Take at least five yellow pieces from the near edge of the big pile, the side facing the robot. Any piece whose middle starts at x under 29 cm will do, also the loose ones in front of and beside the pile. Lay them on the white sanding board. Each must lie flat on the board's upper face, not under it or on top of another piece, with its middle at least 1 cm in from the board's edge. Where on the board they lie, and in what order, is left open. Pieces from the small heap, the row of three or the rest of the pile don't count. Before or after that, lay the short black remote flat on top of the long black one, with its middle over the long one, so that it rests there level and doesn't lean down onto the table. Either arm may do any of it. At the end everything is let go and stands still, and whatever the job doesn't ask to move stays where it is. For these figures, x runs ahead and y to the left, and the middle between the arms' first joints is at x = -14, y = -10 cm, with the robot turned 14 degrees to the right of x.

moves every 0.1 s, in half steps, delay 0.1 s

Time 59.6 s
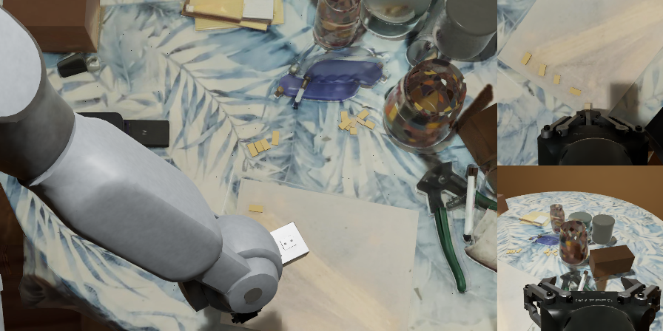C573 R591720295476550583596498529102e584681146 L495758280498600504543504410009e442614302

L516508497e490532505
L516506499e484534503
L512510499
L508512501
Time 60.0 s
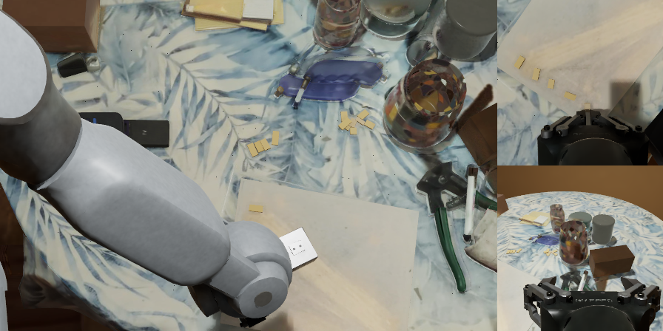C573 R591720295476550583596498529102e584681146 L498760279498600504543504410009e441618303

L504512502
L502510502
L502506502
L502502504
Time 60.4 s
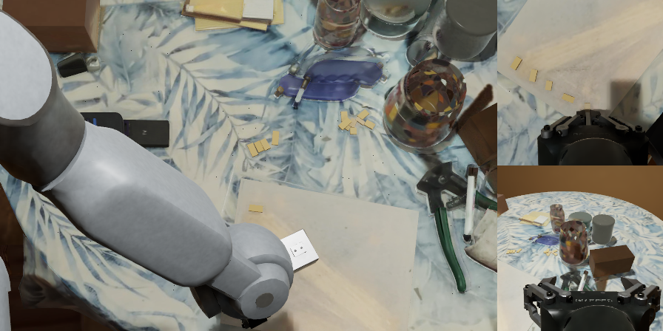C573 R591720295476550583596498529102e584681146 L498762279498600504543504410009e442620303

Le494508500
Le494508500
hold
hold
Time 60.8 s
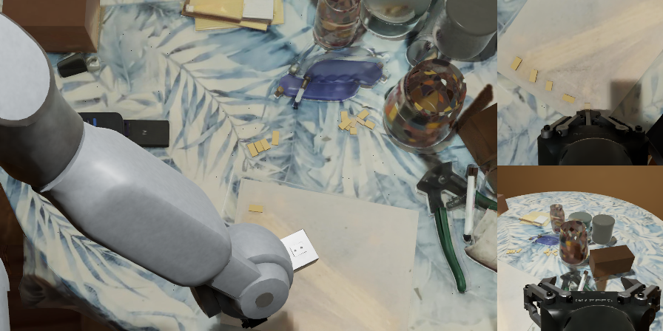C573 R591720295476550583596498529102e584681146 L498762279498600504543504410009e441621303

hold
L502500500500500500518
L500500500500500500518
L500500498500500500515
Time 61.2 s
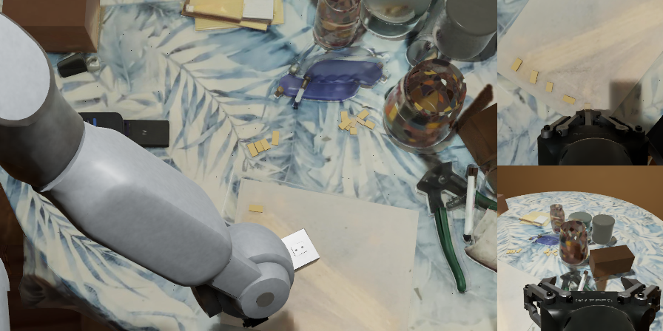C573 R591720295476550583596498529102e584681146 L499762279499600504543504410015e441621303

L498500500500500500505
hold
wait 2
L498454500
L498406500
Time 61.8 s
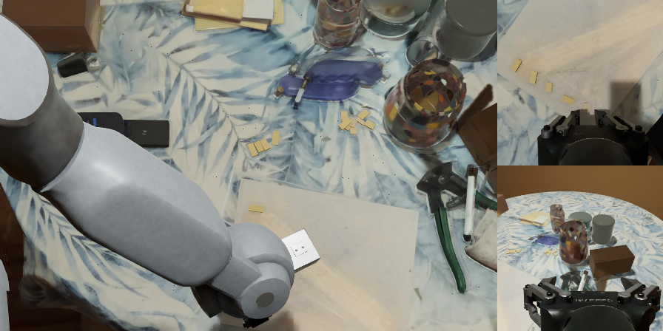C573 R591720295476550583596498529102e584681146 L498761279498600504544504410024e440619303

L506378500
L506378496
L506426496
L506474496
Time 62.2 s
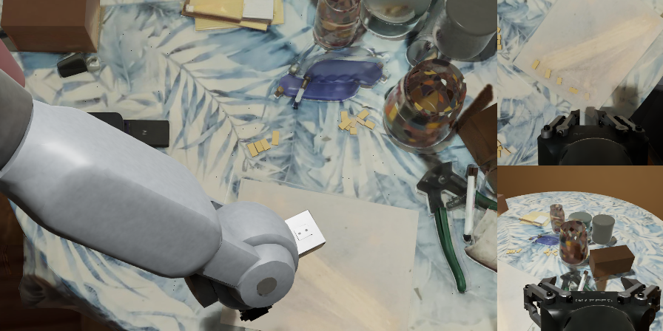C573 R591720295476550583596498529102e584681146 L498740280498600504544505410025e435604298

L501498492
L502498496
L502498496
L502500496
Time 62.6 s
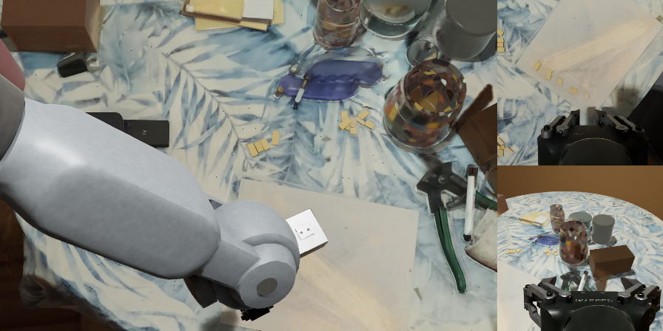C573 R591720295476550583596498529102e584681146 L498738279499600504543505410025e434602297

hold
hold
hold
hold
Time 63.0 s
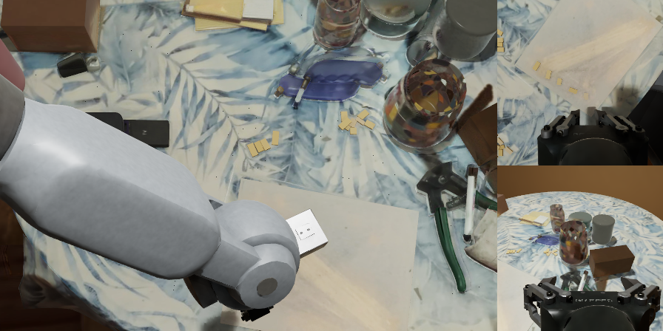C573 R591720295476550583596498529102e584681146 L498738279499600504543504410025e434602297

hold
hold
hold
hold
